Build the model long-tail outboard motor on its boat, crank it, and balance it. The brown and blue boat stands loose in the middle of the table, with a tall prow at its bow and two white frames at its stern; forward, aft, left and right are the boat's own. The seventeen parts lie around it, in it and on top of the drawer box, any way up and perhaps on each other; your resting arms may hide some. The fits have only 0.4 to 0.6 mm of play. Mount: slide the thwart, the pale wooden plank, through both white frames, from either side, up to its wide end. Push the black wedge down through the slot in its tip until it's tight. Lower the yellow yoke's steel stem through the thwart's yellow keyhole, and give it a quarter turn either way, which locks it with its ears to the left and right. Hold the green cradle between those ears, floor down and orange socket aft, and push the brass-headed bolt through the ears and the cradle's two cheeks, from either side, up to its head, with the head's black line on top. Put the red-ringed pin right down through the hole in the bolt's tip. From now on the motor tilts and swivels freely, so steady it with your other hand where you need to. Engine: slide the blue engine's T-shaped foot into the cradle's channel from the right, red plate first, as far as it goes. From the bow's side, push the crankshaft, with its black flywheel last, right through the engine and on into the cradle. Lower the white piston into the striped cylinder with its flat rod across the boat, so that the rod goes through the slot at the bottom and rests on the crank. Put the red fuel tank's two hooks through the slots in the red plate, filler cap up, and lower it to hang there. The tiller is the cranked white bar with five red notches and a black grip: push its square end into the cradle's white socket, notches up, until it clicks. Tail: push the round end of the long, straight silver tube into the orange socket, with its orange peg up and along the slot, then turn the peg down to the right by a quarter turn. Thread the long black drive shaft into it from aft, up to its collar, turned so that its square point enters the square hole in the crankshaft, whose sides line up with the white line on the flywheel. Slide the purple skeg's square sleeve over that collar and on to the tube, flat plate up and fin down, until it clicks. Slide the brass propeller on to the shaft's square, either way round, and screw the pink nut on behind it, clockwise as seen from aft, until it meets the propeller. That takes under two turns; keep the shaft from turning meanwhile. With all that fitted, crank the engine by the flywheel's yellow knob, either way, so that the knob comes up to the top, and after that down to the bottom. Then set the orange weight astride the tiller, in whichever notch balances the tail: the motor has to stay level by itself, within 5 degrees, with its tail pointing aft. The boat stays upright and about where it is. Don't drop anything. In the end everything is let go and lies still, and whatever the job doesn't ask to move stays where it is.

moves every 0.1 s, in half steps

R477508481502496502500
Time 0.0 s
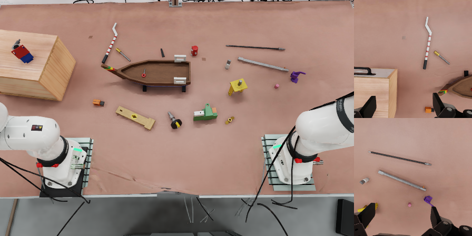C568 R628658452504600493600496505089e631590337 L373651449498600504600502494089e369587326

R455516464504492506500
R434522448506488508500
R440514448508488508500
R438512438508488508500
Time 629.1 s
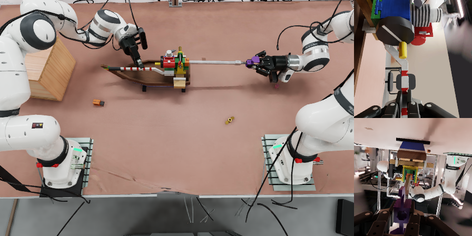C568 R584717411400495497503504400025e649610367 L458711399548498413501400502012e371642383

R480502505
R480502505
R480502505
R480502505
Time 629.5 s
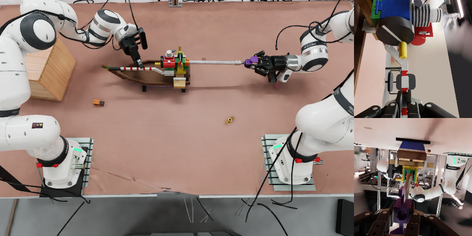C568 R582717411400495497503504400025e648610367 L458711399548498413501400502012e371642383

R480502505
R480502505
R482502505
R484502505
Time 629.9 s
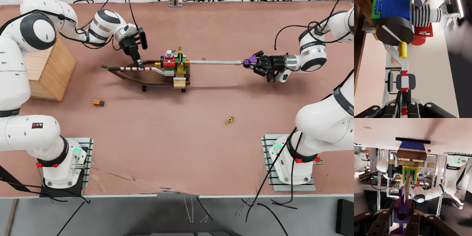C568 R581717411400495497503504400025e648610367 L458711399548498413501400502012e371642383

R484502505
R486502506
R486502506
R486502506
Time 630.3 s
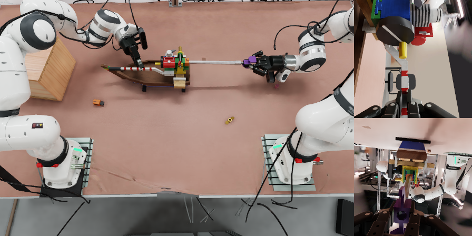C568 R580717411400495497503504400025e647610367 L458711399548498413501400502012e371642383

R488502506
R488502506
R490502506
R492502504
R496502502
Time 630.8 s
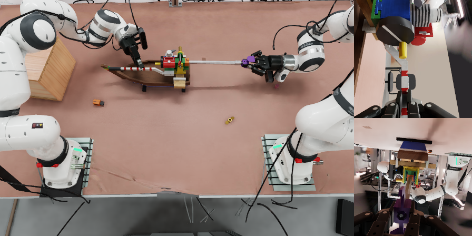C568 R578717411400496498502504400025e646610367 L458711399548498413501400502012e371642383

hold
R504502500
R506502500
hold
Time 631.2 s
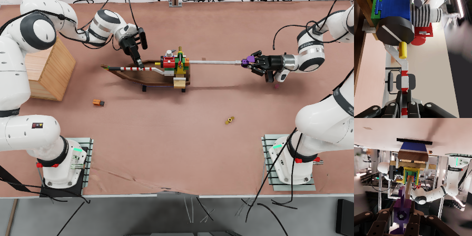C568 R579717412400497499501504400025e646609367 L458711399548498413501400502012e371642383

hold
hold
hold
hold
R496498500
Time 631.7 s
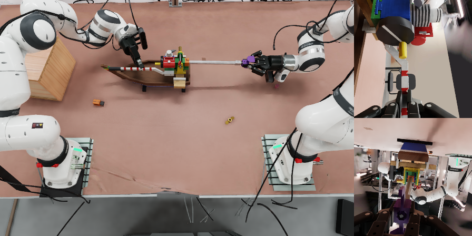C568 R579717411400497499501504400025e646609367 L458711399548498413501400502012e371642383

hold
R496498500
R496498500
R496498500
R496498500
R494498500
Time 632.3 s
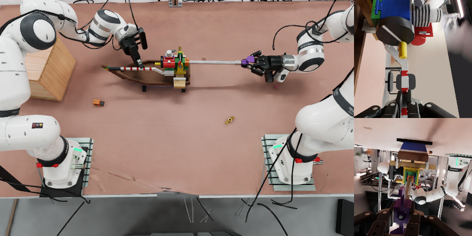C568 R578717411400497498501504400025e645609367 L458711399548498413501400502012e371642383

R494498500
R494498500
R496498500
R496498502
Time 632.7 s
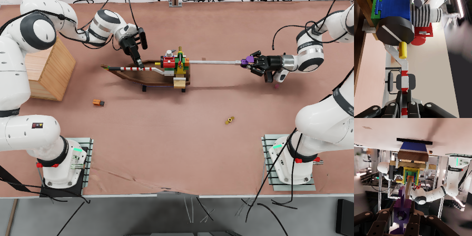C568 R578717411400496499501504400025e645609367 L458711399548498413501400502012e371642383

R496498502
R494498500
R496500500
R496500500
hold
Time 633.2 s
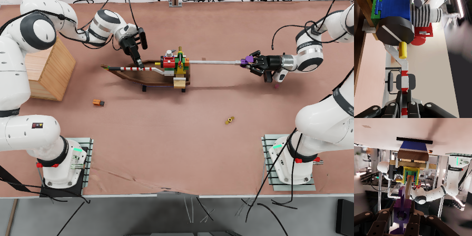C568 R577717411400496498501504400025e645609367 L458711399548498413501400502012e371642383

R496502500
hold
hold
hold
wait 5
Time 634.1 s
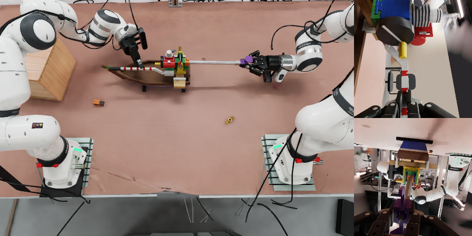C568 R576717411400496498501504400025e645609367 L458711399549498413501400502012e371642383

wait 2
R502500500
R500500500
hold
R498500500
R496500500
R496500500
R494498500
R492498500
R492498500
R492498500
R494500500
R494500500
R494500500
R494498500
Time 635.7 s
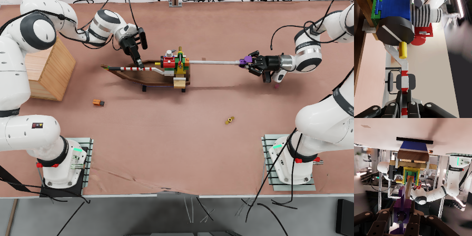C568 R575717411400496499501504400025e645609367 L458711399549498413501400502012e371642383

R496498500
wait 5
R500500500
R498500500
R496500500
R492500500
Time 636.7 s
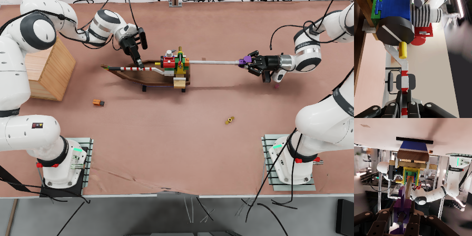C568 R575717411400496499501504400025e644609367 L458711399549498413501400502012e371642383

R492500500
R490500500
R490500500
R492500500
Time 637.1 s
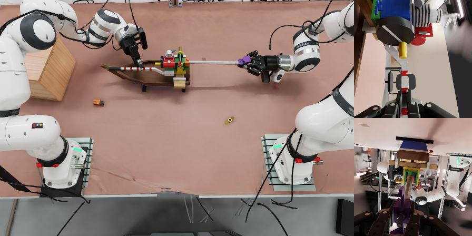C568 R574717411400496499501504400025e644609367 L458711399549498413501400502012e371642383

R492500498
R490500498
R488500498
R486500500
R484500497
R482500497
R482500497
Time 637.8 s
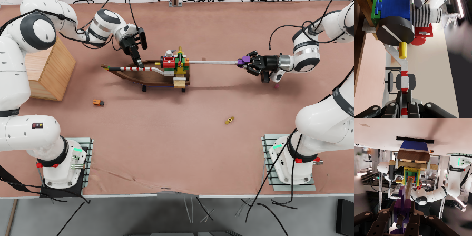C568 R573717411400496499501504400025e644609367 L458711399548498413501400502012e371642383

R482500497
R486500500
R490500500
R492500500
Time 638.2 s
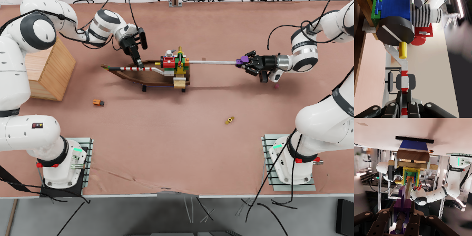C568 R571717411400496499501504400025e643609367 L458711399548498413501400502012e371642383

R494500500
R496500500
R496500500
R496500500
R496500500
R496500498
R496500498
R496500498
R496500498
R496500498
R496500498
R496500498
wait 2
R498500498498500500490
R500500498496500500490
R502500498494500500490
R502500500492500500490
R504498500490500500490
R504498500490498500490
R506498500490498500490
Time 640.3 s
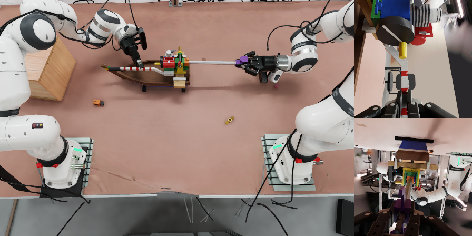C568 R571717411400496499501502400025e643609367 L457711399548498413501400503012e371642383

R506498500492498500490
R506498500492498500490
R506498500492500500490
R506498500494500500490
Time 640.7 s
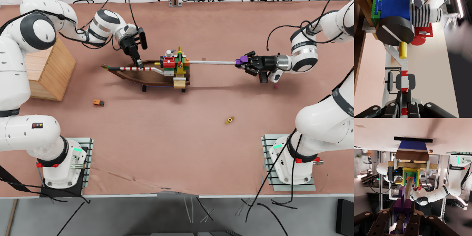C568 R571717411400496499501500400025e643609367 L457711399548498413501400503012e371642383

R506498500
R506498500
R506498500
R506500500
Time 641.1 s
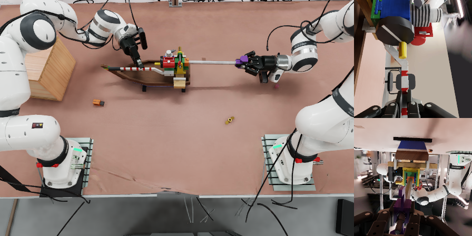C568 R571717411400496499501499400025e643609367 L457711399548498413501400503012e371642383

R506500500
R506500498
R506500498
R506500498
R504500498
R504500500
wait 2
R502500500500498502529
R502500500500498502529
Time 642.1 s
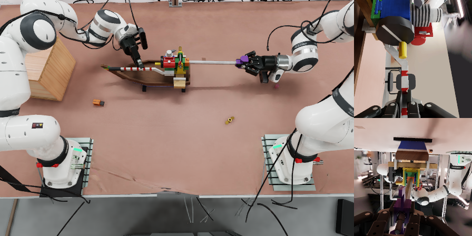C568 R571717411400497499501498400025e643609367 L458711399548498413501400502012e371642383

R502500500500498502529
R502500500500498502521
R502500500500498502509
hold
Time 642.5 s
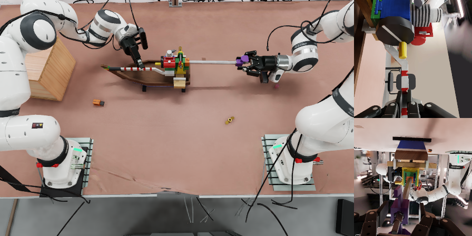C568 R571716411400496499501498400054e643609367 L458711399548498413500400502012e371642383

R504500502
R504502504
R504502506
R502502506
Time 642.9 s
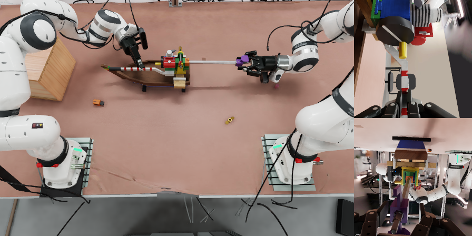C568 R571716411400496498502498400054e643609367 L458711399548498413500400502012e371642383

R502502504
R500502504
R510504502
R518504503
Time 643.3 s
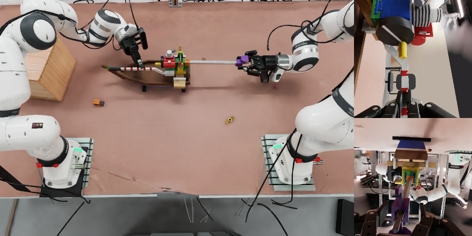C568 R571716411400496498502499400054e643609367 L458711399548498413500400502012e371642383

R534502503
R544500504
R556494504
R564488502
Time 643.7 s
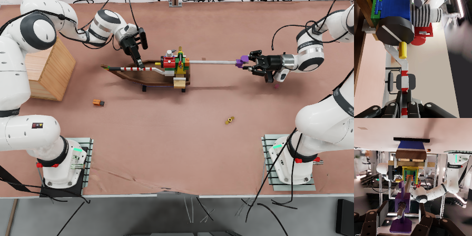C568 R579716411400496498502498400054e646609366 L458711399548498413500400502012e371642383

R570478502
R576470503
R571470486507496484494
R563470468513492468494
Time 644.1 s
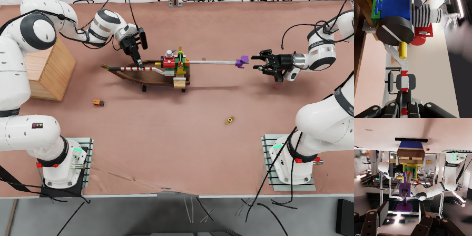C568 R589714411400496497503498400054e649609365 L458711399549498413501400502012e371642383

R546468450518486457494
R530466441520484449500
R511470428522484447500
R499476420522482445500
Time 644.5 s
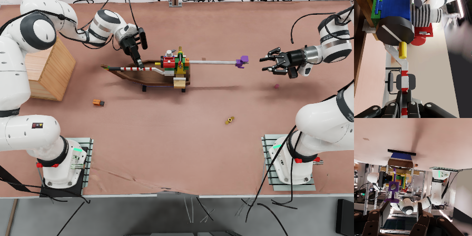C568 R598711405402515488513505401047e647599354 L458711399549498413501400502012e371642383

R483486411522482447500
R475492407522480447500
R463502405524478449500
R455510402524478449500
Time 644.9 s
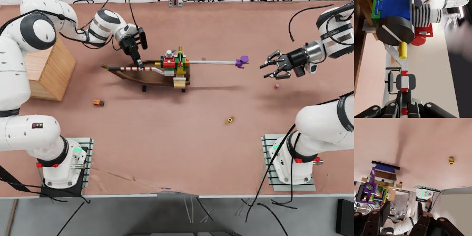C568 R596710392412542478528509404047e637589334 L458711399549498413501400502012e371642383

R449520402522478451500
R447530404522478453500
R459526421519482463500
R461534427517482465500
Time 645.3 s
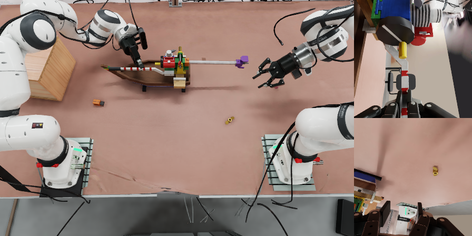C568 R588714380425561472541509409047e630585318 L458711399549498413501400502012e371642383

R462540429517484467500
R462544433515484467500
R458550430515482469500
R456554434515484469500
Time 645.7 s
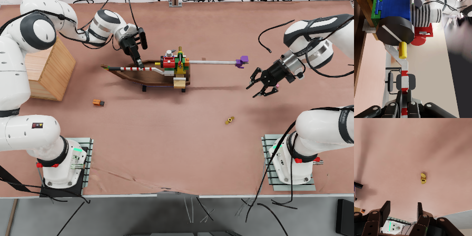C568 R583720371437571468551506414047e627585311 L458711399549498413501400502012e371642383

R454558436515484471500
R464542453515490479500
R466546455513492482500
R465550459513492482500
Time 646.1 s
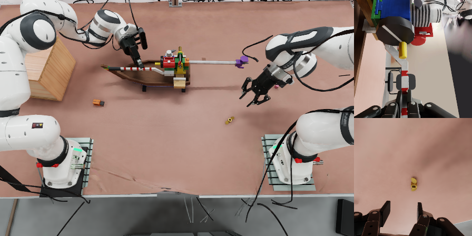C568 R577729362451580465560502420047e625585308 L458711399549498413501400502012e371642383

R465556457513492482500
R465554459511492484500
R469552465506496490500
R475548473504498494500
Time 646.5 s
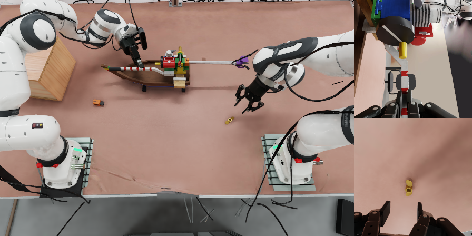C568 R572736357460585466564500423047e623586310 L458711399549498413501400502012e371642383

R481544481
R485540485
R482532489504500498500
R482528491
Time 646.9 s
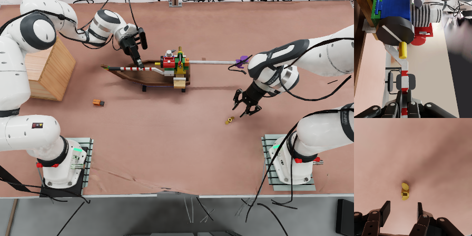C568 R571741354462586465564498423047e621586315 L458711399549498413501400502012e371642383

R480524493506498500500
R480522493506498502500
R480522493506498502500
R484518497506500502500
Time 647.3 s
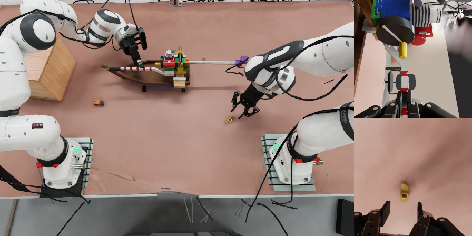C568 R570743353462586465564497424047e620586318 L458711399549498413501400502012e371642383

R486514500506500502500
R490510500506500502500
R490508502506500502500
R492506502506500502500
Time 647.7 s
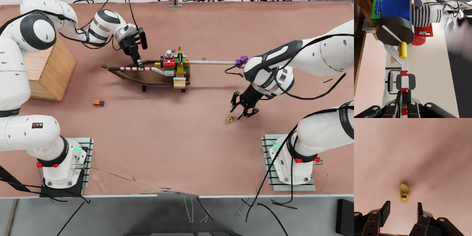C568 R570744353462586465564498423047e620586320 L458711399549498413501400502012e371642383

R492506502506500502500
R492506500
R496506498
R500504498
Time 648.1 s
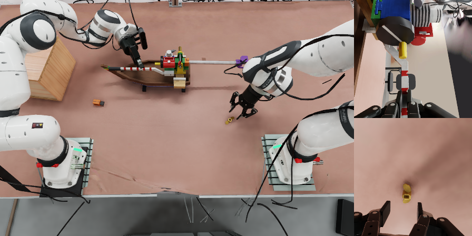C568 R568744353462586467564500424047e619586320 L458711399549498413501400502012e371642383

hold
hold
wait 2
R496510496
R492522490500504500500
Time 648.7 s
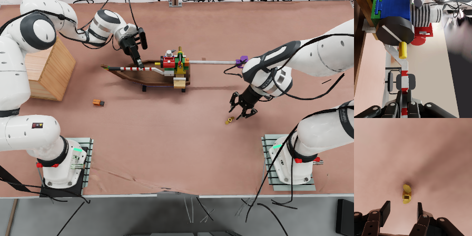C568 R568745353461586468564500423047e619587320 L458711399549498413501400502012e371642383

R492522488
R490528486
R490526486
R488522492
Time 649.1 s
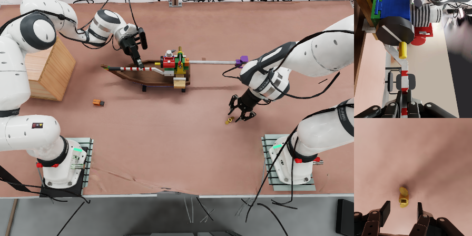C568 R568749351461587468563500422048e618588325 L458711399548498413501400502012e371642383

R486520494
R484518495
R482518495
R484516497
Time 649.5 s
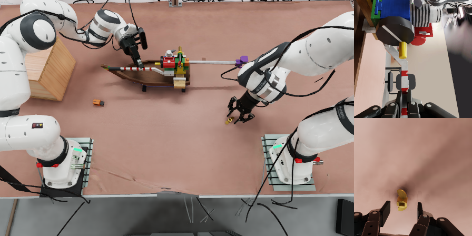C568 R567751350461587468563500422048e616589329 L458711399548498413501400502012e371642383

R486514498
R486514498
R488510500
R490506500
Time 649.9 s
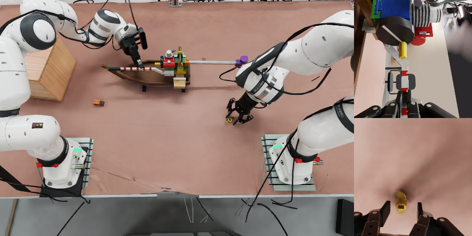C568 R566753349461586468563500422048e615590332 L458711399548498413501400502012e371642383

R490502502
R492500502
R492498502
R492498502
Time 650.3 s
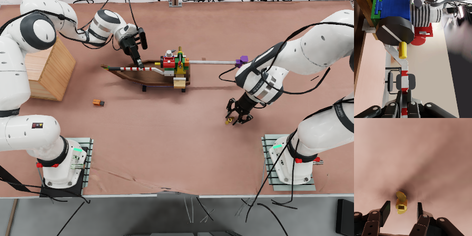C568 R566753349461586468563499422048e615590333 L458711399548498413501400502012e371642383

R494498502
R496500502
hold
hold
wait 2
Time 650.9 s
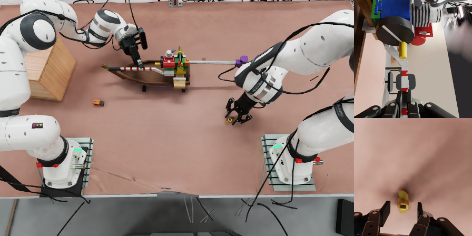C568 R565753349461586468563500423048e615590333 L458711399548498413501400502012e371642383

R500500500500500500460
R500500500500500500460
R500500500500500500460
R500500500500500500469
